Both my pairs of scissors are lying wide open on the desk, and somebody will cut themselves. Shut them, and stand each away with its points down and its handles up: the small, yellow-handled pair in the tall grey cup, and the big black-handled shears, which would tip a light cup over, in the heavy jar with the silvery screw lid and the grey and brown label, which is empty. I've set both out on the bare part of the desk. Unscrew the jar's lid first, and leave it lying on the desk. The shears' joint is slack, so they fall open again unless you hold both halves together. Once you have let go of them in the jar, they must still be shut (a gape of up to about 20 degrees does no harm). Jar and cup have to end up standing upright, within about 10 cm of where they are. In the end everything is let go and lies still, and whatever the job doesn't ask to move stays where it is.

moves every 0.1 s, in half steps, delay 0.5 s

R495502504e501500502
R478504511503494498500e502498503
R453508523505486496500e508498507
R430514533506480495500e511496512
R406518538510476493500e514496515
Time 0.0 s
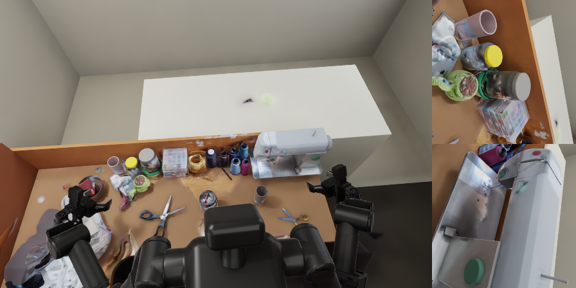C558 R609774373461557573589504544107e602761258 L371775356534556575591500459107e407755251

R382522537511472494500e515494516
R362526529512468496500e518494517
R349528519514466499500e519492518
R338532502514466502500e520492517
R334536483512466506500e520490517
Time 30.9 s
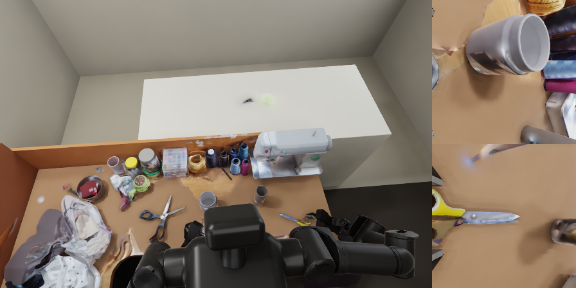C558 R605831334438574527539499592068e639717279 L482815327536564568588500453106e425747220

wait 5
R500486500
R500472500
R497440522
R493416543
R492404556
R492408549
R493408548
R494406552
R497442532
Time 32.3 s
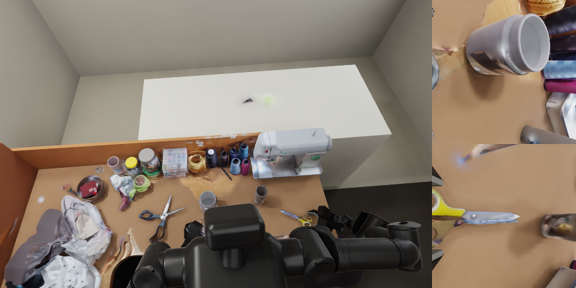C558 R606819339439574528540498592068e640706286 L482815327536564568588500453106e425747220

R497482510
R499502496
hold
hold
hold
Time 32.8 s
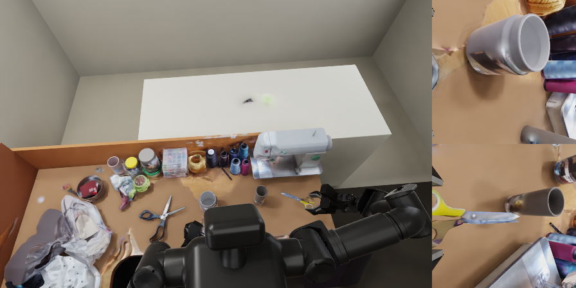C558 R604798352439574527539498592068e637686301 L482815327536564568588500453106e425747220

R494500499e498498501
R479496496500492503490e498498501
R460492490501482502490e500498503
R442486486502472503490e498498504
R425480484506466505490e498498504
R417476480508458504490e498500507
R410474470510450503490e498498507
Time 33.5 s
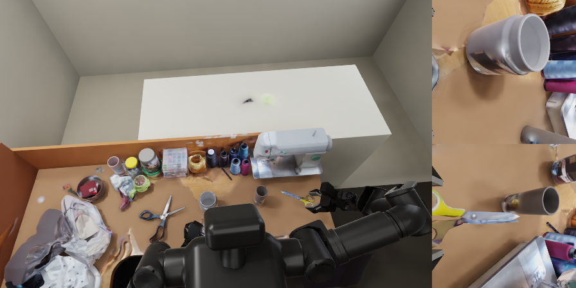C558 R603798351437574526537499593068e636684302 L482815327536564568588500453106e425747220

R410470470514444502490e498498507
R415468467517440500490e496498508
R423470465520436497490e496498508
R431472469525434493490e496498508
R443474478531432491490e496496508
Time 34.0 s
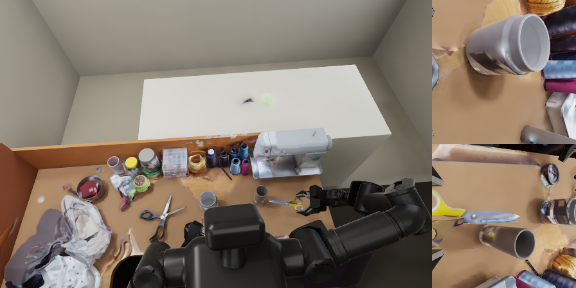C558 R583793344430572503498494600068e636683303 L482815327536564568588500453106e425747220

R454476485536432488490e496494508
R464478499541434484490e496494505
R471476515547436482490e496494505
R474474532551438481490e496492505
R478468547556442481490e496492505
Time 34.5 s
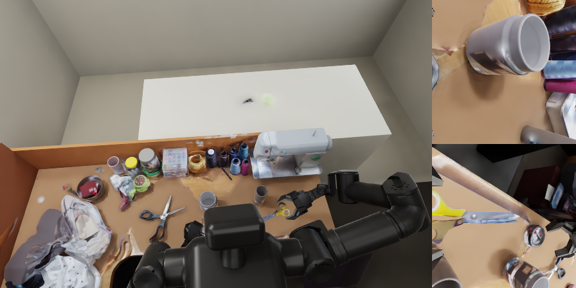C558 R568787336439577481447478582068e635683305 L482815327536564568588500453106e425747220

R476464558558446481490e496492505
R474454568560450483490e495492504
R470446573560456483490e497492502
R468440574558462484490e497494502
R465434569555466486490e497494502
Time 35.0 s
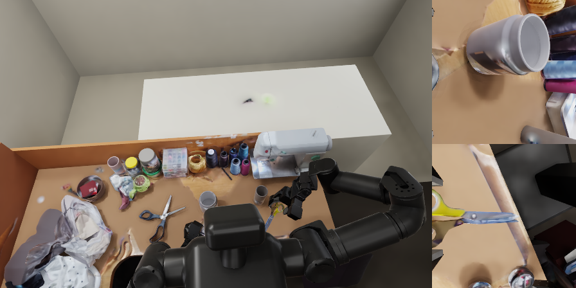C558 R562783341465593490409469527068e634681307 L482815327536564568588500453106e425747220

R464430562552470489490e498494501
R464432552547474492490e499494498
R467438543541480494490e499496498
R473444533532484496490e499496498
R480456523523488497490e499496498
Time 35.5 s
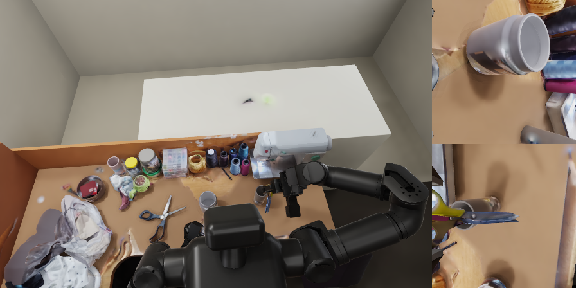C558 R556769359478593530404484477068e633679307 L482815327536564568588500453106e425747220

R488474514514494499490e500498500
R494488505507498500490e500500500
R498496501
hold
hold
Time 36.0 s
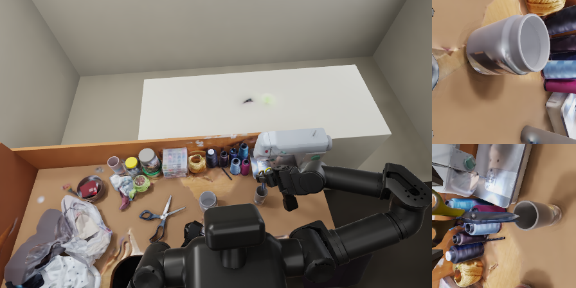C558 R549754370476580555409501458068e633678307 L482815327536564568588500453106e425747220

hold
R503526500
R504550499
R506574491
R506578491
R504558489
R504558489
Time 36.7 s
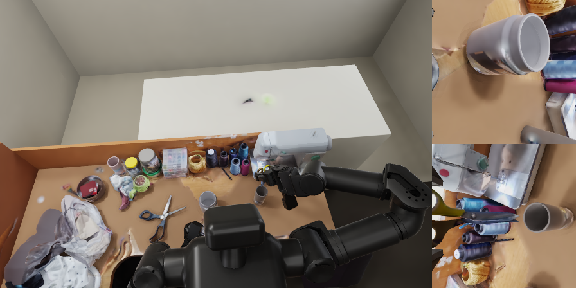C558 R549754371475578558409503458068e633679308 L482815327536564568588500453106e425747220

R502566493
R504572489
R504568489
R504560492
R504554489
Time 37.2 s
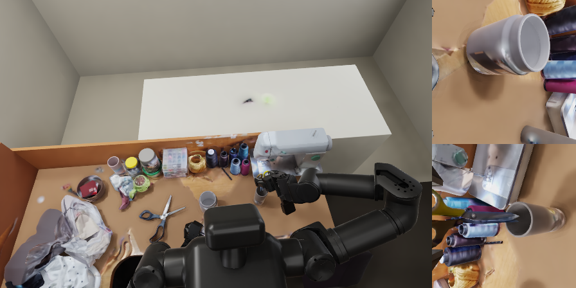C558 R549769371475578558409502458068e632683312 L482815327536564568588500453106e425747220

R504544492
R502534493
R502526496
R500522497
R500520497
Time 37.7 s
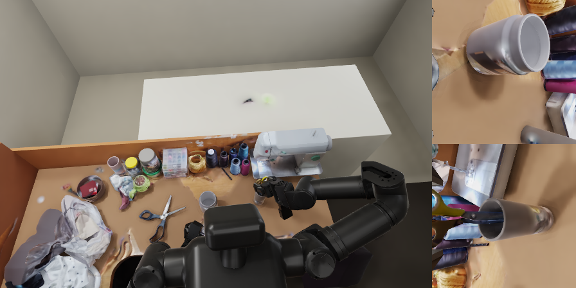C558 R550783369475578557409502458068e629687318 L482815327536564568588500453106e425747220

R500516497
R502514499
R500512500
R500512500
R500512500
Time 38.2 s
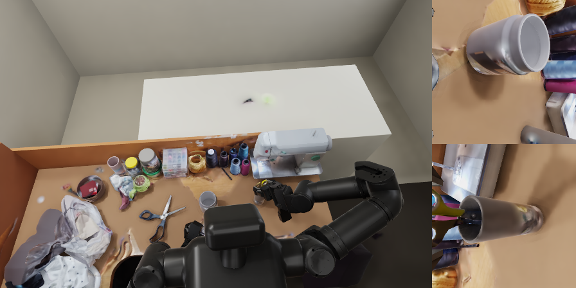C558 R550790368475579557409502458068e628690321 L482815327536564568588500453106e425747220

R502508499
R499504498
hold
hold
hold
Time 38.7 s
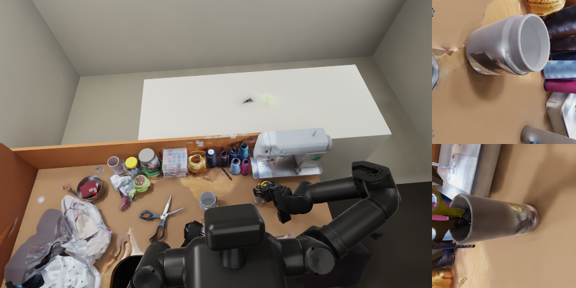C558 R551792368475579557409502458068e627691322 L482815327536564568588500453106e425747220

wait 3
R503504498499500498514
R505504496499500498508
R505500496499500498528
R502494499500500500522
R505476494500500500525
R506462485500500500513
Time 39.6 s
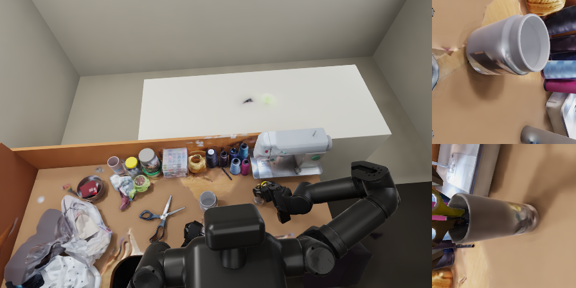C558 R550793368475579556409502458072e627691322 L482815327536564568588500453106e425747220

R509436478501502502507
R513420470
R511408469
R513406470
R503438488505500504500
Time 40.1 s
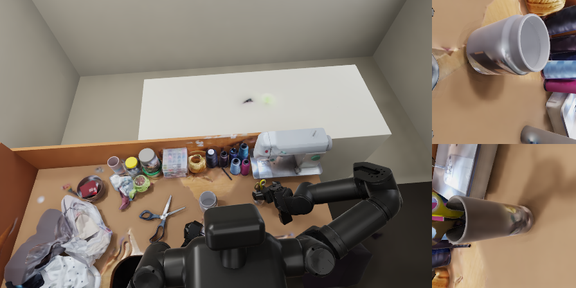C558 R552790365476580555410503457104e630692316 L482815327536564568588500453106e425747220

R493468508506500505500
R496492505
R497496502
R498496501
hold
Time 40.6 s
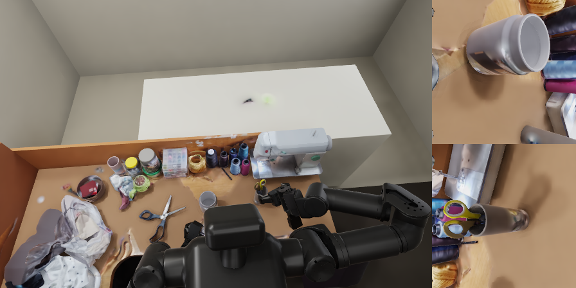C558 R556773357476580555409502458106e639695298 L482815327536564568588500453106e425747220

hold
hold
hold
L473500511497504502500
L447500523495508504500
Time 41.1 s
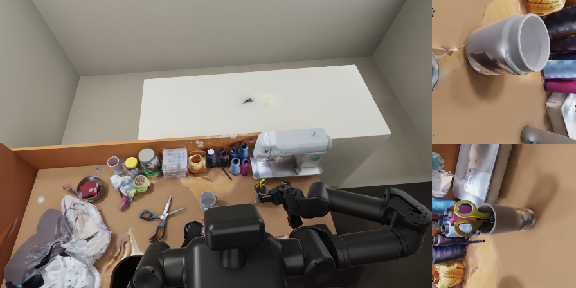C558 R555772358476579556409502458106e640697295 L482815327536564568588500453106e424747221

L427496536498510507500
L427498536495512506500
L427498536495512506500
L426496538496510505500
L427502536496510505500
L425502534495510506500
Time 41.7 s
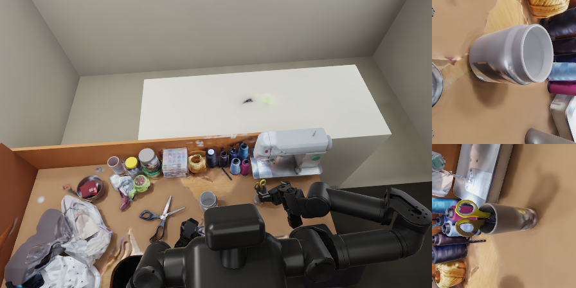C558 R555772358476579556409502458106e640697295 L475815330539567564586500449106e420747223

L427502533495508506500
L428506534496506505500
L430512533498506504500
L437512530498506504500
L457508520
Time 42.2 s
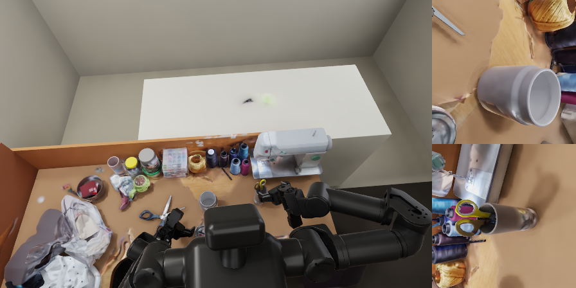C558 R555772358476579556409502458106e640697295 L458816337543571555580499440106e410746231

L468508517
L471510515
L470510513
L476508511
L482508509
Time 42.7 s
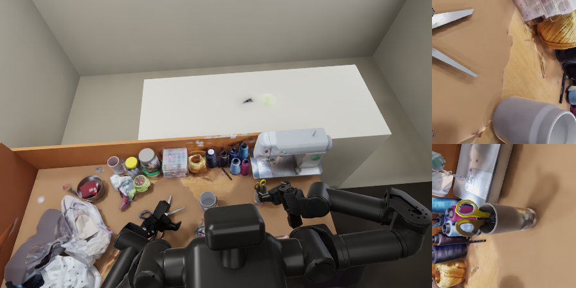C558 R555772358476579556409502458106e640697295 L443818344543574551576501435106e403745238

L484506509
L488504507
L491504504
L491504504
L488506504
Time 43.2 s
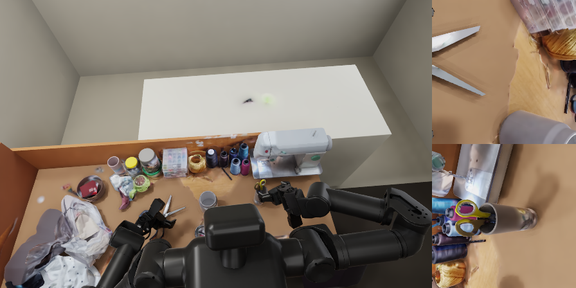C558 R555772358476579556409502458106e640697295 L437820347543574551576501435106e402745241

L492504503
L496502501
hold
hold
hold
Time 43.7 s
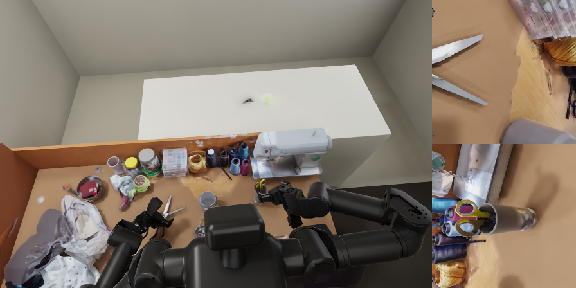C558 R555772358476579556409502458106e640697295 L434821348543574552576501436106e402746242

L511510514499502498486
L521518532497502500486
L521528532498502501489
L515534524
L507542510
L504544505
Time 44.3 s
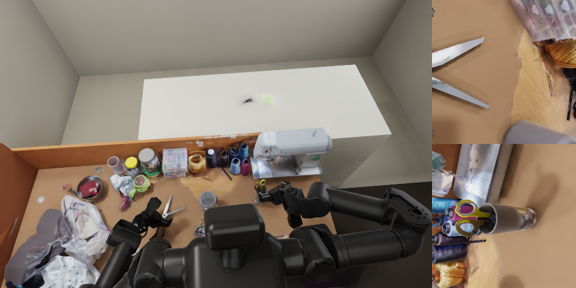C558 R555772358476579556409502458106e640697295 L434822349543574551576500435104e402747244

L502524499499500498478
L499504496499500498478
L496490495502500499461
L494488492500500500473
L496490491500500500461
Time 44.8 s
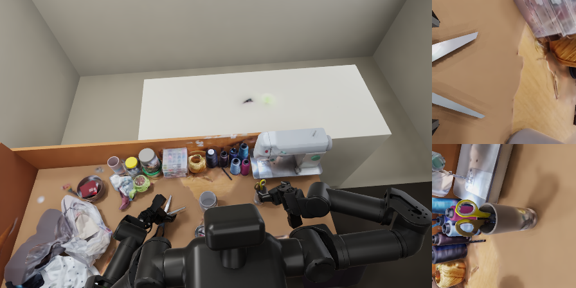C558 R555772358476579556409502458106e640697295 L437831354543575550575500434092e403751249

L495490494500500500474
L498494494500500500466
L498496497500500500478
L499498498500500500487
L500500500500500500491
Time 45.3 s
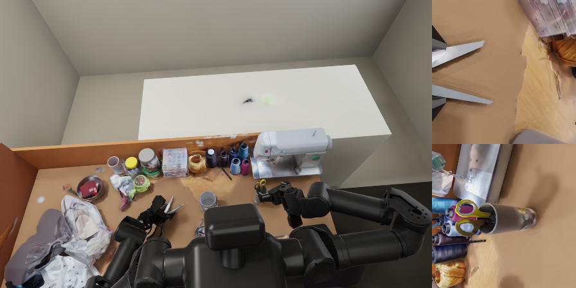C558 R555772358476579556409502458106e640697295 L436829353544575550575500434043e404751249

L502498499500500500532
L502494499500500500532
L485476484500500500540
L466458468498500501540
L449468459498500501533
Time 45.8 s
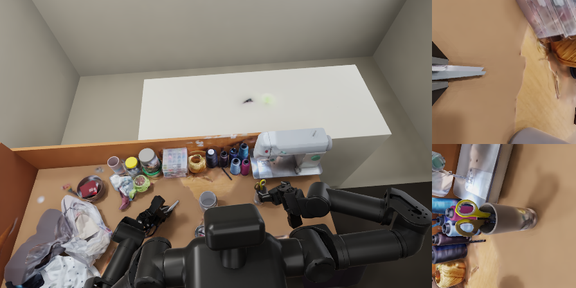C558 R555772358476579556409502458106e640697295 L436829353544574550575500434019e403749248

L440484457500500500519
L439494456498498501506
L441502462
L450506470
L458508474
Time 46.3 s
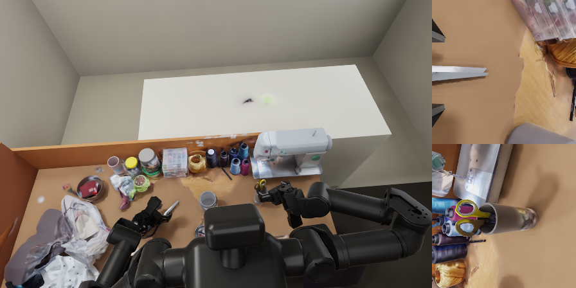C558 R555772358476579556409502458106e640697295 L429822347545574550575500434082e400744243

L466506478
L471506482
L482506489
L487504490
L489502488
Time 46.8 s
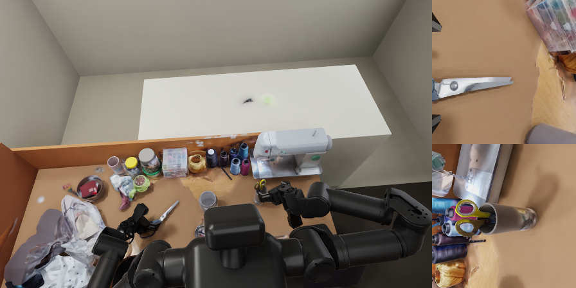C558 R555772358476579556409502458106e640697295 L418822340544575550575500434085e399739238

L486502488
L487502490
L490502490
L490502490
L490502490
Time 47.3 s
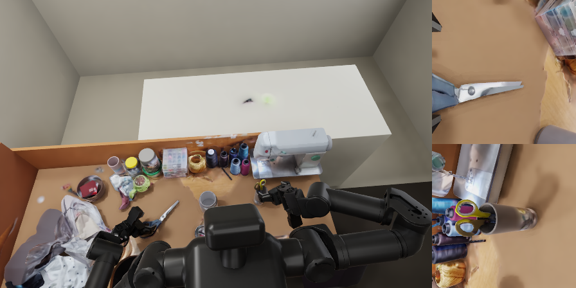C558 R555772358476579556409502458106e640697295 L414822337544575550575500434085e399738236

L492502493
L496502495
hold
hold
hold
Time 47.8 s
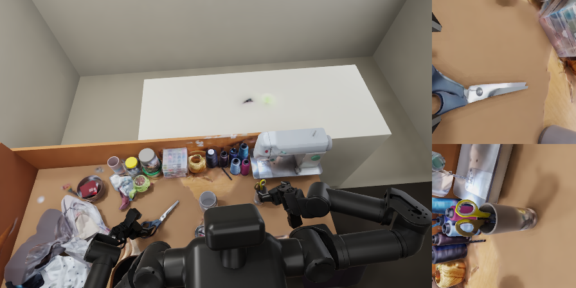C558 R555772358476579556409502458106e640697295 L411822336544575550575500434085e399737235

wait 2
L496512495
L492522493
L496530495
L500530500
L504520502
L502516503
L501516504
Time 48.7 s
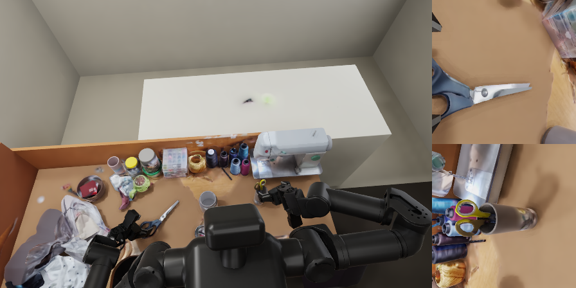C558 R555772358476579556409502458106e640697295 L410825334543575550576500435085e399738235

L501518502
L502514503
L498502501502500499476
L496492498502500499476
L494490495500500500463
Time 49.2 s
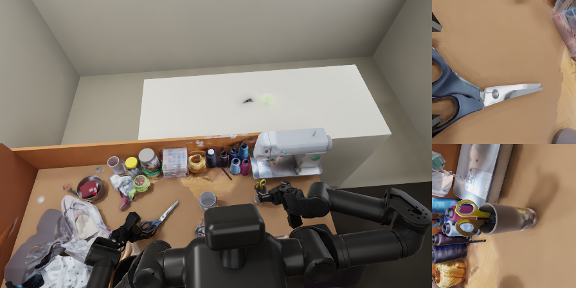C558 R555772358476579556409502458106e640697295 L410830334544575550576499434085e400740236

L496490495500500500476
L499494498500500500464
L500496500500500500464
L501498502500500500464
L500496503
